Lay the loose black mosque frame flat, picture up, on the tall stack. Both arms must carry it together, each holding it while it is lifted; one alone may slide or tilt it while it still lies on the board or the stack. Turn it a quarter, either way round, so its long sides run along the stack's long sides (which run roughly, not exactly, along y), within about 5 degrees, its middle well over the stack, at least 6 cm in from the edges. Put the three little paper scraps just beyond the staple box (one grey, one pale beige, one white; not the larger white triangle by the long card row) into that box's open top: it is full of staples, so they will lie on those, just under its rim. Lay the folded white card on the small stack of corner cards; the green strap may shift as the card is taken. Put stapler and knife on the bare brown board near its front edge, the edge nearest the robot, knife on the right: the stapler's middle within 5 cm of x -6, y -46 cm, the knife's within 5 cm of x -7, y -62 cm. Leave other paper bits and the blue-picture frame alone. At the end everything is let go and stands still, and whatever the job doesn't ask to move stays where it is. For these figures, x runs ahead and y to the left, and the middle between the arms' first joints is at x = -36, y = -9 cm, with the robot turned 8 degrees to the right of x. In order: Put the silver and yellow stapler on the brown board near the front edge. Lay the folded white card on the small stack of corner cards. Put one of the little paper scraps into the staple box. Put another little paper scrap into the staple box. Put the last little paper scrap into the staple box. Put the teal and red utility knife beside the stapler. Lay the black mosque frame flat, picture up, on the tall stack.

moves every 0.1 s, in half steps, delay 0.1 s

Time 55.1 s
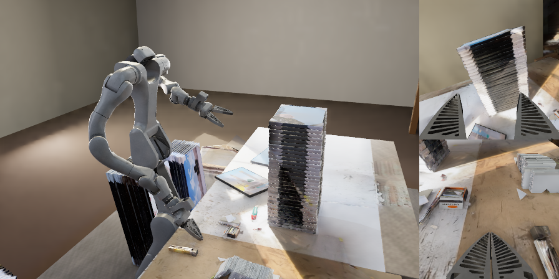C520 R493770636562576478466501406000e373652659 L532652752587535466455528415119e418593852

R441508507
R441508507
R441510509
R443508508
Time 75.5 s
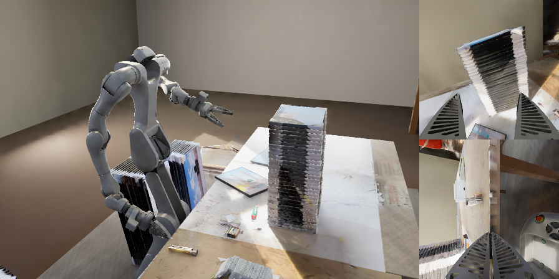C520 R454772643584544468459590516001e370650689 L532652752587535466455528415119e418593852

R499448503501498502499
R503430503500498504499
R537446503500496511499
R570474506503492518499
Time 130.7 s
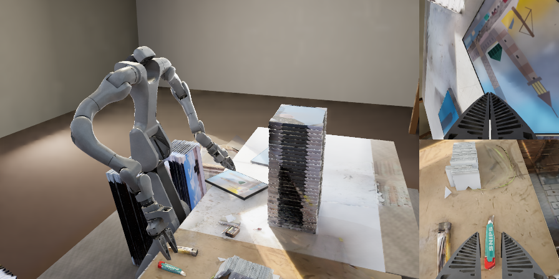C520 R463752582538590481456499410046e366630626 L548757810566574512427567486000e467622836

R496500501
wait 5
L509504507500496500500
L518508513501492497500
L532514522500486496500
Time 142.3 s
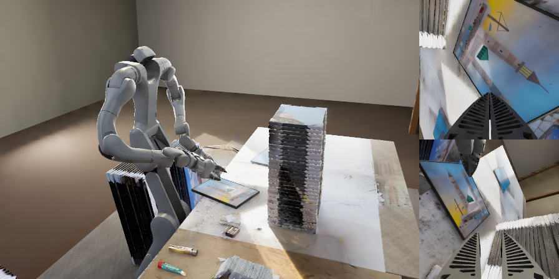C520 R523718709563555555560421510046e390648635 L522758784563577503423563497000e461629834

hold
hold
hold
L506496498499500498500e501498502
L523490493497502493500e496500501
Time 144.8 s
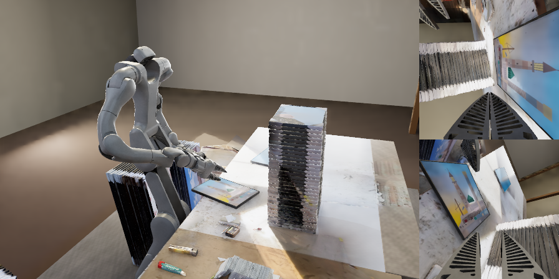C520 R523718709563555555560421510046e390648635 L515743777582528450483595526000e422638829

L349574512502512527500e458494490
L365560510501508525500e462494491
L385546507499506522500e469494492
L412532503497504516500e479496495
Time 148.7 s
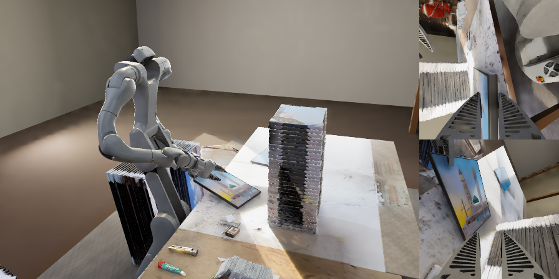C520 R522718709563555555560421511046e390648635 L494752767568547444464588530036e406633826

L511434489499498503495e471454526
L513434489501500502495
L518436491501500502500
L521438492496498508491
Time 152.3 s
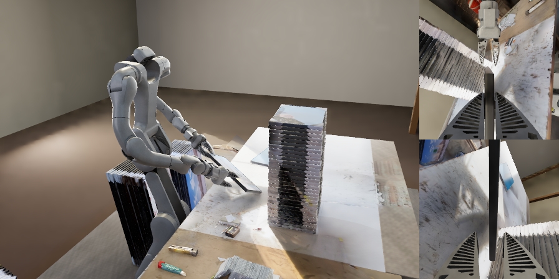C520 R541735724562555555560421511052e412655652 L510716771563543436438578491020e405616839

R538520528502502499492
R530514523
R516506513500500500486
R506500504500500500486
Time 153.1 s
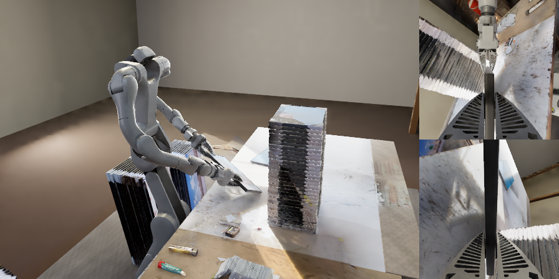C520 R548739729563555555560421511022e421655659 L510716771563543436438578491020e405616840

R500500500500500500493
R500500500500500500493
R500500500500500500493
hold
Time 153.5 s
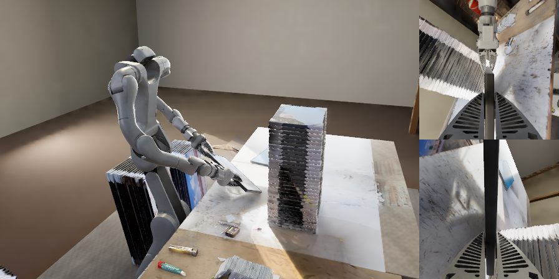C520 R548739729563555555560421511022e421655659 L510716771563543436438578491020e405616840

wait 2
R494496496 L499496498499502498500
R490490491 L497492499499504498500
R478478482504506499490 L494482496499510498500
R467468474506510498490 L493474492500514496500
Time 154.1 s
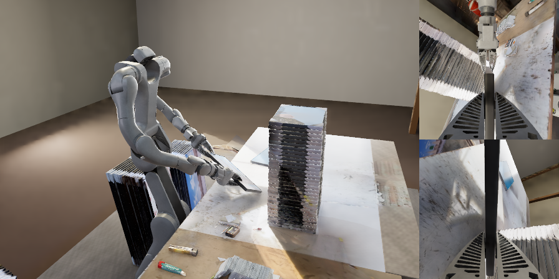C520 R547737728563554555559420511022e418656657 L510715771562542434438578492020e406615840

R451456465507512497490 L489462489500518496500
R440444458510514498490 L486454486500522494500
R424432450509516497490 L482444481500526494500
R413424445511518494490 L481438477501530491500
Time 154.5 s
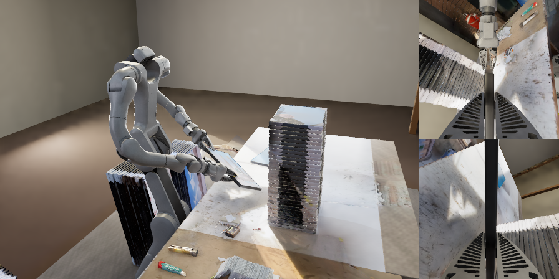C520 R539726721570549552557418502022e402655650 L508706768555539426441581499020e410611844

R409414444511518489490 L486430473502534489500
R409410444510518488490 L489424470501534487500
R414404447510518486490 L496420465498532484500
R419402449509516484490 L499418464497532482500
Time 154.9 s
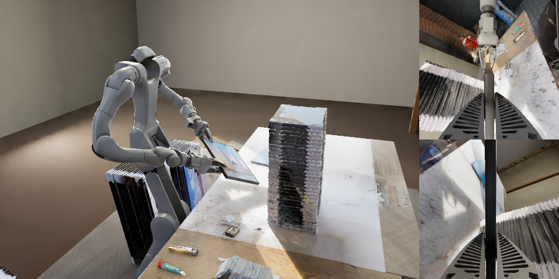C520 R524705709580538546547412490022e378647642 L506690763540535415450586511020e417604849

R431400453506514481490 L509414460498530477500
R438400455502516478490 L514414458499526475500
R448398458497516475490 L521410458496522472500e540478511
R456396461497514474490 L524410457495522470500e544478509
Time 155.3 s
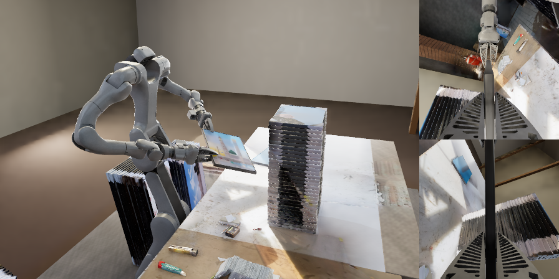C520 R513682699590522537530406483022e361635635 L508671755528527408467593517020e425601851

R467396463494512472490 L531408457495520470500
R475394467493512470490 L535406457494518468500
R486392469491512471490 L542402457489514466500
R495390470489510470490 L548400457489514466500e556494501
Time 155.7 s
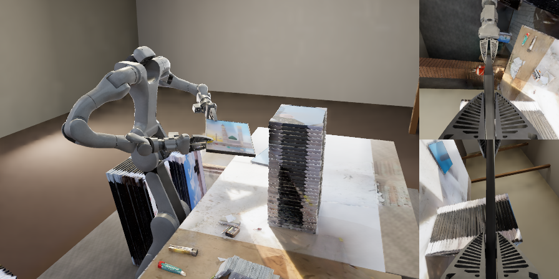C520 R508660691596503528507401486022e353626633 L513652747520517404490598515020e434599852

R511388477489508470490 L564398461487514466500e581480500
R522392483487508471490 L576400463488512468500
R545398494487506477490 L593408476488506474500
R563404502489504481490 L608416485490502480500
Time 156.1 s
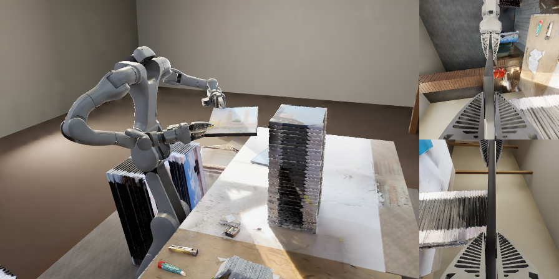C520 R511638686597486522487401495022e353626634 L526632740514504401512599505021e448597851

R578418516493506488490 L621430500491492486500
R592428523495506493490 L629440508490484491500
R602440528497504497490 L628458518493480498500
R607450535498502501490 L629470526494480502500
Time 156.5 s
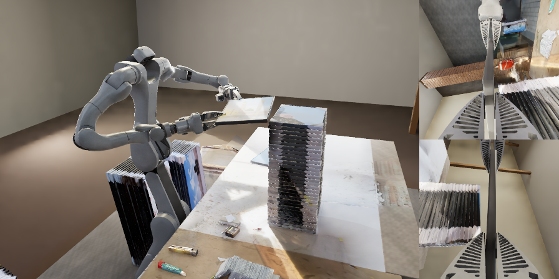C520 R527626689597483519483402501022e364640641 L549620740521496402517599499021e463593848

R609462540500500504490 L627482532498480505500e557486475
R610464542502500506490 L626484534500480506500e553494476
R610464544502500506490 L626476534498480507500
R610462544502498506490 L627474536500480506500
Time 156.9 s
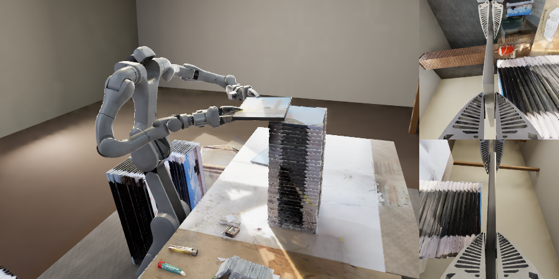C520 R549624697598490517490401502022e387654651 L574620747536495407509600498021e475590843

R607462546502498506490 L624470535501480504500
R602464545502498506490 L619464533499482503500e538546477
R589470539501498504490 L604470527497484503500e538546475
R579474535501500504490 L589478522497486503500
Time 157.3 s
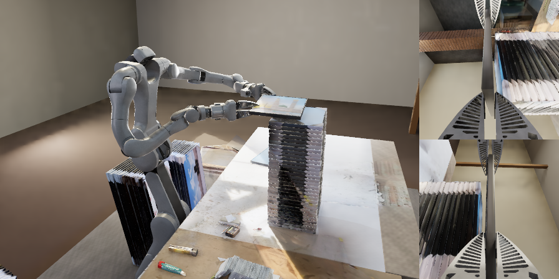C520 R569620705598496518496400501022e411657661 L598619755548499412503600501021e484593838

R562482528502500506490 L571482518499488503500
R549482522 L556482513499492503500
R532488518501498502490 L537490508499494503500
R522492513 L527492503
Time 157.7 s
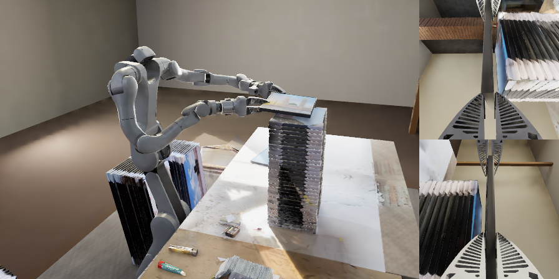C520 R581618709599499517499400501022e424656666 L611617759555500416500600500021e490596834

R510496509 L513498501
R503500507 L506498498
R498502507
R498502507
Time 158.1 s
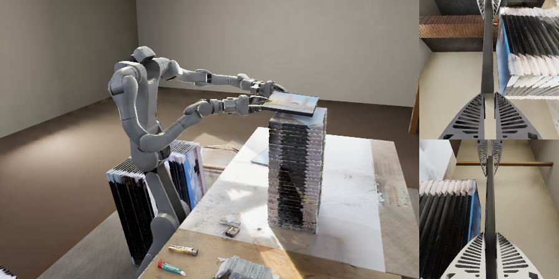C520 R583617710598499517499400501022e426655667 L613616759555500417500600500021e492596832

R500502506
R500502506
R500502506
R500500504
R500500504
R500500504
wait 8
R499506503 L497508499
R499512503 L497514499
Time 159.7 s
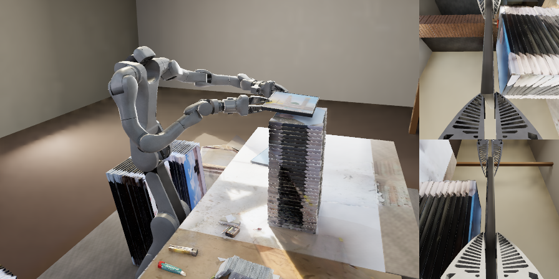C520 R583617710598499518499400501022e426655667 L614616759556500417500600500021e492597832

R497520503 L497522499
R497528503 L497530499
R497532503 L497532497
R499530503 L497530497
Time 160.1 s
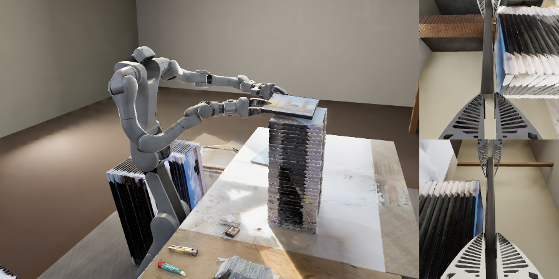C520 R583621710598499518499400501022e425655667 L614620759556500417500600500021e492598831

R499526503 L497526497
R499524503 L497524497
R496520501 L494520496
R498520501 L494516496
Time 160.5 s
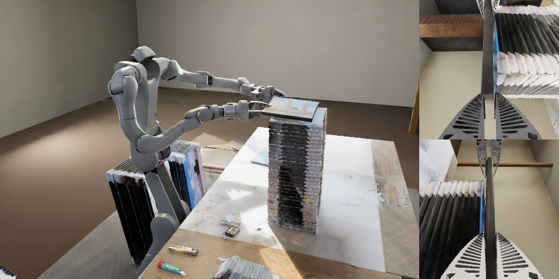C520 R583624710598498518498400501022e423656667 L614624760556499417500600500021e493599830

R498516501 L495512498
R498514501 L495512498
R498514501 L494510496
R498512501 L494510496
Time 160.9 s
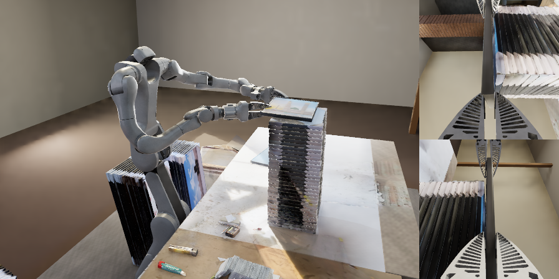C520 R583624710598498518498400501022e423656667 L614625760556499417500600499021e493600830

R498512501 L495510498
R498512501 L495510498
R498510501 L497508497
R500506500 L497504497
L497502497
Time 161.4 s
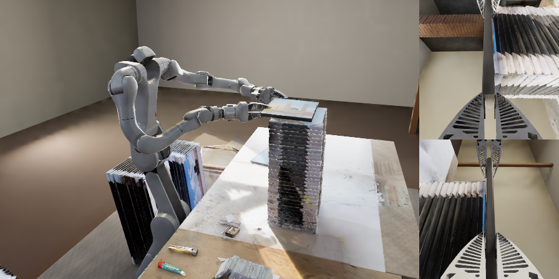C520 R583625710598499518499400501022e423656667 L614626760556500417500600500021e494600830

L497502497
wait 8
R500500500501500502523 L497500499501500502524
R500500500501500502523 L497500499501500502524
R501492497499500498516 L501496502500500500514
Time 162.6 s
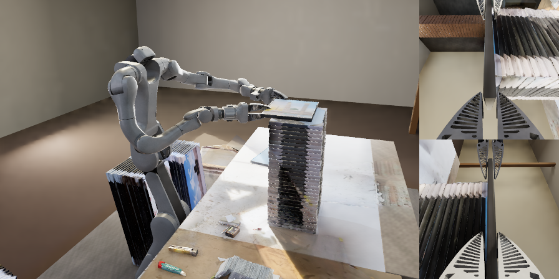C520 R583627711598501518501400500034e423656667 L613626759555501417499600500035e493600830

R501490497 L504496505
R500492496 L503496503
R500494496
R500494496
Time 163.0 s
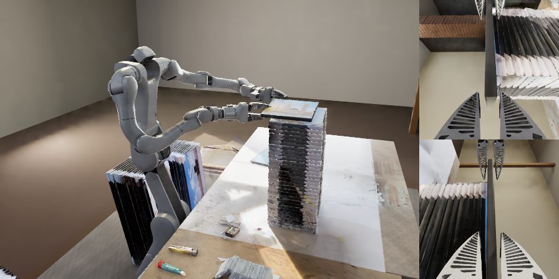C520 R583627711598500519500400500042e422656667 L613626759555501417499600500042e493599830

R490496495 L495500510
R478498493 L488500519
R450504487 L471500543
R428506480 L459500562
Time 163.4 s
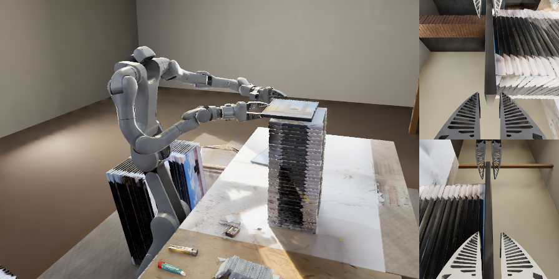C520 R579625711598499519499400500042e419656665 L611626762555501417499600500042e492599831

R419508477 L452506571
R416508476 L451508574
R435508480 L462510559
R453510483 L473508542
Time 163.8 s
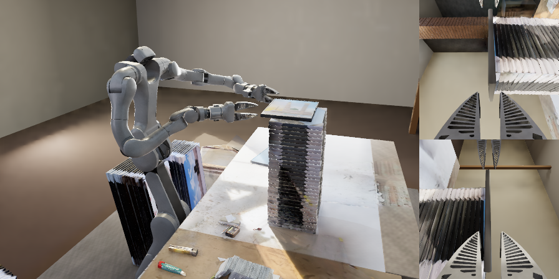C520 R564625708598499520499400500042e407658661 L603625775555500417500600500042e487595836

R478508487 L487504522
R495506491 L495502510
R501500491
R501500491
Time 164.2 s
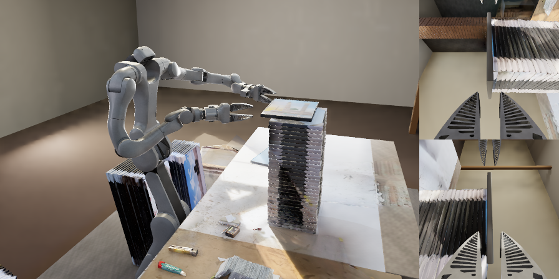C520 R559626708598500520500400500042e402658659 L600626778555501417499600500042e486594836

R501500491
R501500491
R500500496
hold
hold
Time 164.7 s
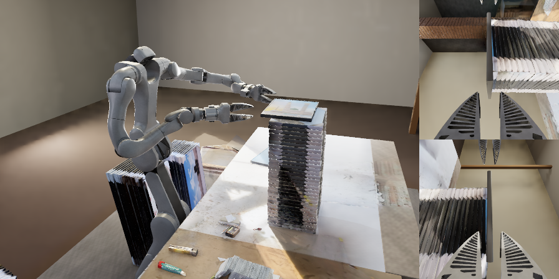C520 R560626707598500519500400501042e402658659 L600626779555501417499600500042e486594836

hold
hold
hold
hold
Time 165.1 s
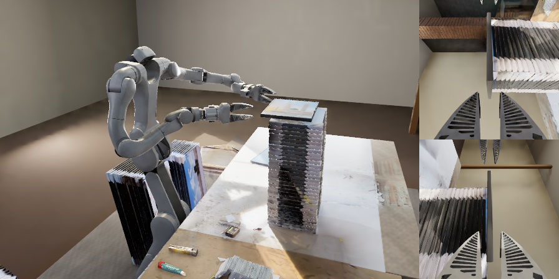C520 R560626707598500519500400501042e401658659 L600626779555501417499600500042e486594836

hold
hold
hold
hold
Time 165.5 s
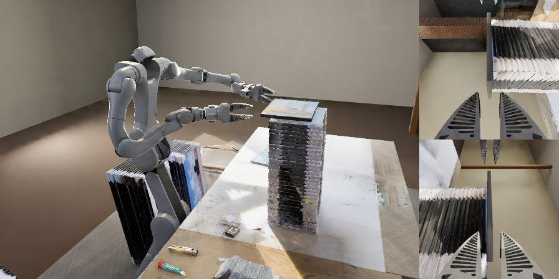C520 R560626707598500519500400501042e401658659 L600626779555501417499600500042e486594836

hold
hold
hold
hold
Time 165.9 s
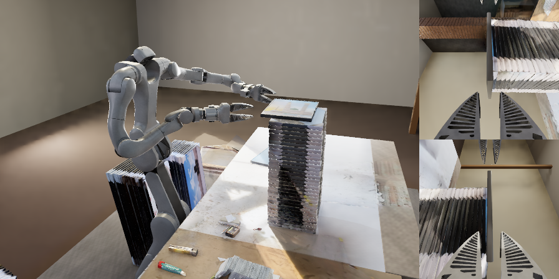C520 R560626707598500519500400501042e401658659 L600626779555501417499600500042e486594836

done
